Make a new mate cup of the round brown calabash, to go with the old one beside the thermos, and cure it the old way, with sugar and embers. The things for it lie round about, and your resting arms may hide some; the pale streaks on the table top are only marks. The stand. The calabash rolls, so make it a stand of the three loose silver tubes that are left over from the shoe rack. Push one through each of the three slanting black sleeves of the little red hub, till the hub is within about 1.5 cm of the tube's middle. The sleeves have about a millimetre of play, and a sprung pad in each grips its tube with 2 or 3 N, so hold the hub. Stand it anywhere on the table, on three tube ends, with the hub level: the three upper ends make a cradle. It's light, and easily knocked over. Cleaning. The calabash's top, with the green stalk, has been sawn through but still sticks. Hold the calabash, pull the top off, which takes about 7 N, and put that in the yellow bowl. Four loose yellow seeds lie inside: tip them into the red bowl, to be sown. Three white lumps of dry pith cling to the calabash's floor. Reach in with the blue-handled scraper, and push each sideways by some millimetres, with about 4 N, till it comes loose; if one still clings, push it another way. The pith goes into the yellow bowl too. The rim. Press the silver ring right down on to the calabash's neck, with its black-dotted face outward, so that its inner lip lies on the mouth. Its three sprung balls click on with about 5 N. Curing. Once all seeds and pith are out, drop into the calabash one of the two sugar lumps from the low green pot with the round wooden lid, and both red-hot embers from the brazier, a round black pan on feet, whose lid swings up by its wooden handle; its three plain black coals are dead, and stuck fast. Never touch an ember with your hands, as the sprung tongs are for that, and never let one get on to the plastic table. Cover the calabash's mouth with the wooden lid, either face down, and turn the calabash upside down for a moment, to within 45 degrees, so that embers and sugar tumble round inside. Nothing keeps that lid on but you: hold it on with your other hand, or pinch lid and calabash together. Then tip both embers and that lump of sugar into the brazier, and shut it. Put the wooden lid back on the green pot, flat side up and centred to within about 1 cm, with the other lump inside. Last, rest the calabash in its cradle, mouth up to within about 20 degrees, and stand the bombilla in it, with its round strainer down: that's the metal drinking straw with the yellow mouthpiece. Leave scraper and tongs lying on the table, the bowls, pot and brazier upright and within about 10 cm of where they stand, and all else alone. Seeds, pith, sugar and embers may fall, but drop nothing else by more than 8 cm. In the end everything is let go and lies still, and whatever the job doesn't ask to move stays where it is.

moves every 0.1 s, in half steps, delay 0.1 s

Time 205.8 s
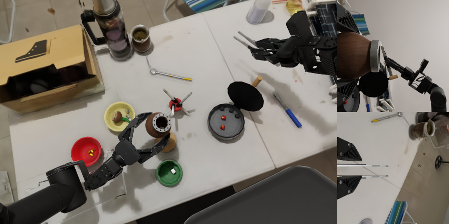C571 R572665368452569554564485575028e642618260 L497669303574495567566524429080e412617224

R496460486503482488500 L517490499499496498490
R491470474504474485500 L521490500497494497490
R489468474508468481500 L528488498497496497490
R488480469506466479500 L525488499497494497490
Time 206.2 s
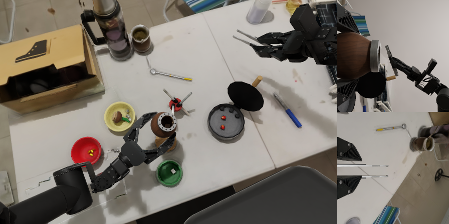C571 R570658364450571549551479583028e646610262 L501668303572495569568522430080e412617224

R488484469506466479500 L525490499497494495490
R488486469506468479500 L528490498497496495490
R488486469506468479500 L532496497497496495490
R486484469506466481500 L532498497497494495490
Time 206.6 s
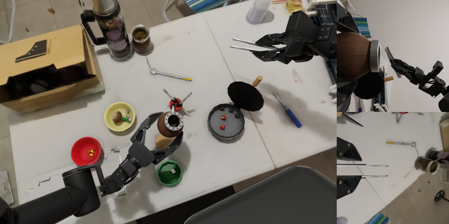C571 R568655358450577540526469592028e649600264 L506666303569495572572518433080e413618224

R486484469506466481500 L532500497495494494490
R488484471506468481500 L533500495495494494490
R486484471506468481500 L532500497495494494490
R486484471508466481500 L535500496497496495490
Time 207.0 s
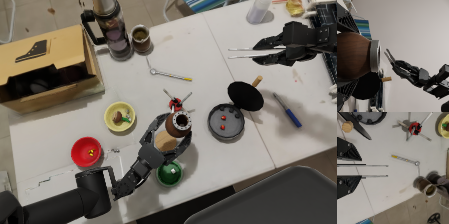C571 R564651351453583530495464593028e650594265 L513666302565495576576514436080e415621226

R486486469508466481500 L532502497497496495490
R488490469506468481500 L528508498497496497490
R486492471506466479500 L526512497497496497490
R486494471506466479500 L526512497497496495490
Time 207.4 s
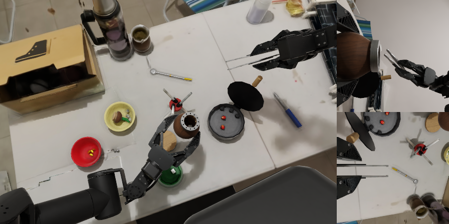C571 R562650345458587524471462588028e650590267 L518667302563495578578511438080e418624227

R486496471506466481500 L526514497497496497490
R486496471506466481500 L525514499497494497490
R488498471506468481500 L523514498497496497490
R486500471508468481500 L521520498497496497490
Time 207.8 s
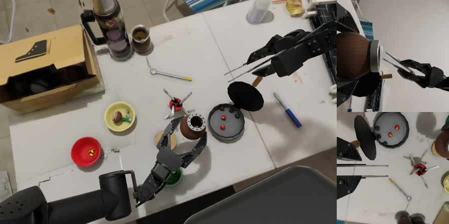C571 R559649338466593517443466575028e649584272 L523670302560495580580507441080e423629228

R486508471508466481500 L516524501
R486516469506466479500 L519526499499496498490
R489528468504466478500 L517526499
R489536468504466478500 L518526497497498497490
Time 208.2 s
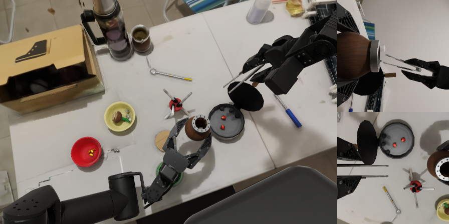C571 R556651333474595515425470559028e646578276 L526674302557495582582505443080e427633229

R489548468504466478500 L515526498497496497490
R489556466504466478500 L516526501
R490564464504466480500 L517526499499498498490
R490568464504466480500 L513526500499496498490
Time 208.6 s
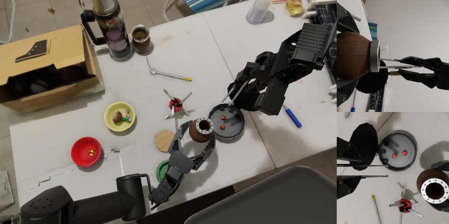C571 R553662326485598515408481535028e639568285 L530680302556495583583503445080e432638229

R497546476502480486500 L509518498
R498540479501482488500 L509516498
R495542482504480487500 L508516500498498499490
R494544477502480486500 L509518498
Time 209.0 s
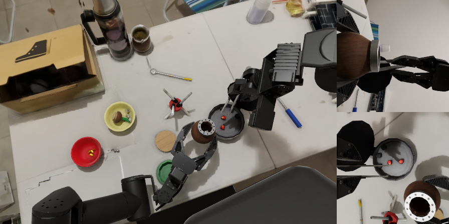C571 R552671322493599516402490520028e631564293 L532684302554495584584502446080e436640228

R496526484500488492500 L504510499
R496520491500490494500 L502508501
R495520494502488494500 L504508501501498498490
R496520493502490494500 L504510499
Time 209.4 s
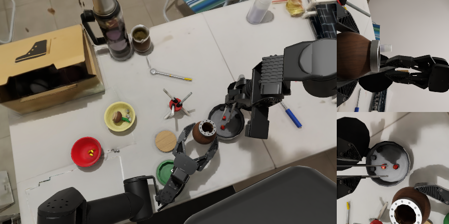C571 R551676319496599515401495512028e625562297 L533686302554496584584501446080e438642228

R498518493502492494500 L504508499
R497514497504492495500 L502506501
R495512496501492496500 L504504501
R495512494501494496500 L504506499498500499490
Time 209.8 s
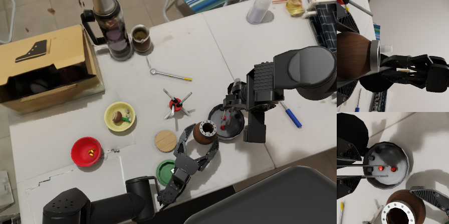C571 R550679317499599516400498506028e620562300 L533687302553495585585501447080e440643228

R497514497501494496500 L504506499
R498510499 L502504499
R498502501
R499498504
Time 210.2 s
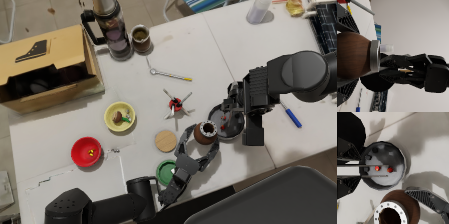C571 R550681316500599516400500503028e617563302 L534688302553496585585500447080e440643228

R499498504
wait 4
R501518504502498501500
R503536505
R509542498501500498500
R509540498
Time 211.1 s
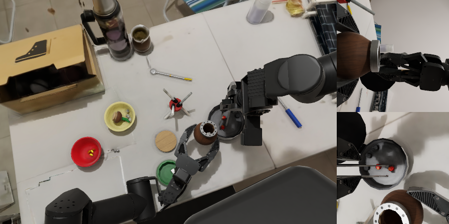C571 R549685318500598518400499502028e616564303 L534688302553496585585500447080e440643228

R505530497
R505524497
R503518497
R504514499
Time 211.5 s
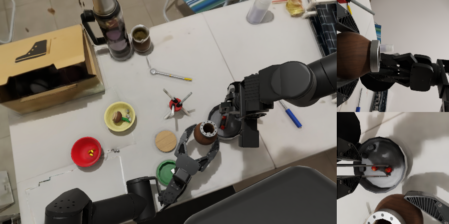C571 R550690317500598518400500502028e614566305 L534688302553496585585500447080e440643228

R502508499500500500486
R502504499500500500486
R503502497500500500489
R503502497500500500494
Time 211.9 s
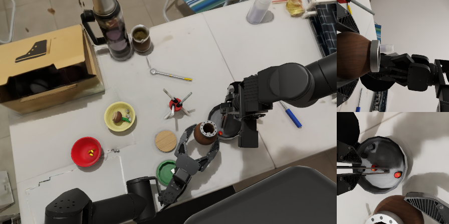C571 R550691318500598518400500502018e613567305 L534688302553496585585500447080e440643228

R503502497
hold
hold
R501462496500500500506
R501422498
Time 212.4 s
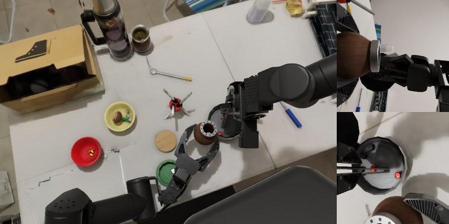C571 R551689316501598517400501501017e614566305 L534688302553496585585500447080e440643228

R494438505
R495476509
hold
hold
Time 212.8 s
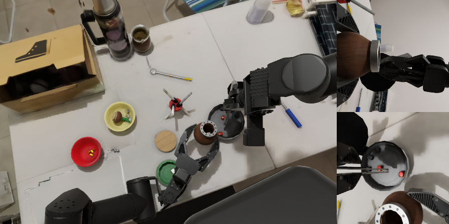C571 R550682317500598518400500501017e618562302 L534688302553496585585500447080e440643228

hold
R500500500500500500514
R500500500500500500509
R500500500500500500505
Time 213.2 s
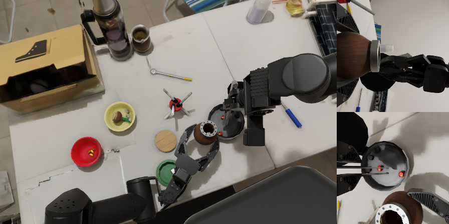C571 R550682317500598518400500501024e618562302 L534688302553496585585500447080e440643228

hold
hold
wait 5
R494514484498502499500
R487526467
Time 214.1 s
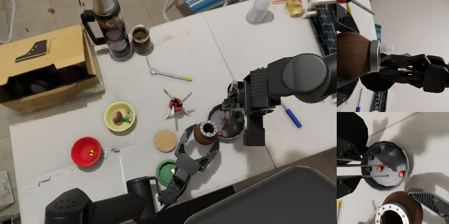C571 R550682317500598519400500502027e617563302 L534688302553496585585500447080e440643228

R485534460
R487534467
R492530479
R493526488
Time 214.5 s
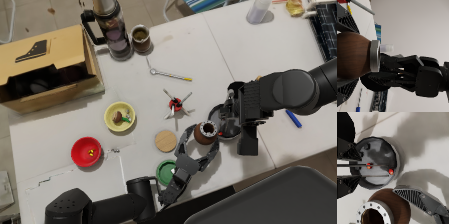C571 R548688312500598518400500503027e613566305 L534688302553496585585500447080e440643228

R497518495
R498514499
R498508501500500500486
R498504501498500499486
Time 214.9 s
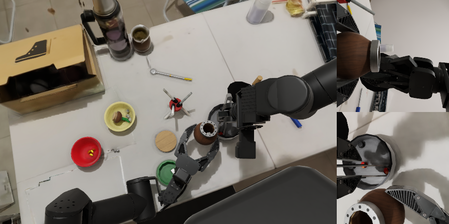C571 R548691310501598517400500502025e611568307 L534688302553496585585500447080e440643228

R498500501500500500489
R498500501500500500490
R498500499500500500490
hold
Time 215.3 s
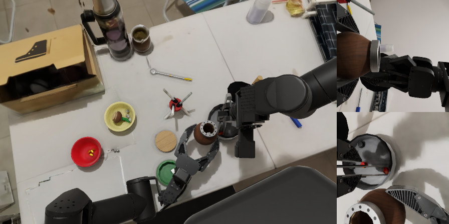C571 R548691311501599517400500503024e611567306 L534688302553496585585500447080e440643228

R498460499
R498420499
R492438506
R491476508
R497496503
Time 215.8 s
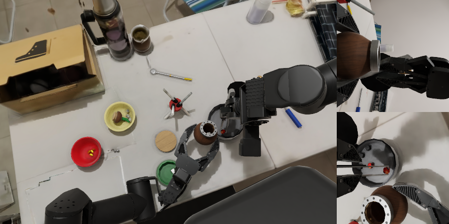C571 R548682310501599517400501503024e616562303 L534688302553496585585500447080e440643228

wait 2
R499456502
R499412502
R488392507
R483394508
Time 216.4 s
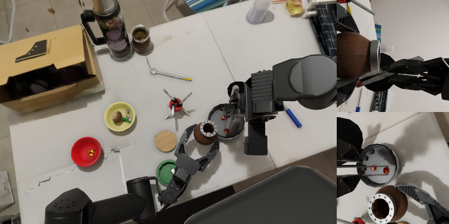C571 R549671309502599515400502503024e619558300 L534688302553496585585500447080e440643228

R466412501
R449430496
R448460493
R458482494
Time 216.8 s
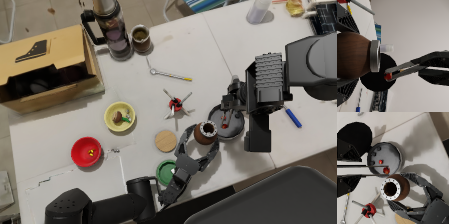C571 R541655309501599517400500503024e619551297 L534688302553496585585500447080e440643228

R469496493
R474498495
R478498496
R482498497
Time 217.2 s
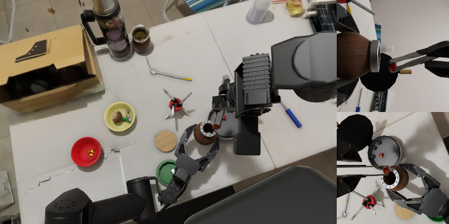C571 R536654307501599517400500503024e613549299 L534688302553496585585500447080e440643228

R484498497
R484498497
R482498497
R486498498
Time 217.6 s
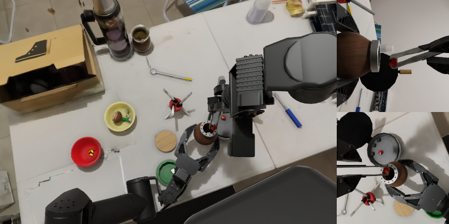C571 R533653306501599517400500503024e610548300 L534688302553496585585500447080e440643228

R494500500
hold
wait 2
R497506503
R494510505
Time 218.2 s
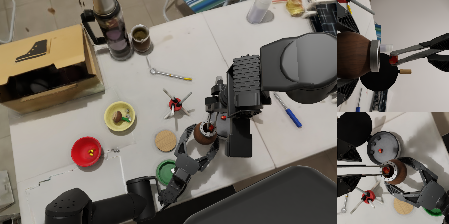C571 R532654306501599517400500503024e608548301 L534688302553496585585500447080e440643228

R496514507
R496514507
R499512504
R499508502500500500514
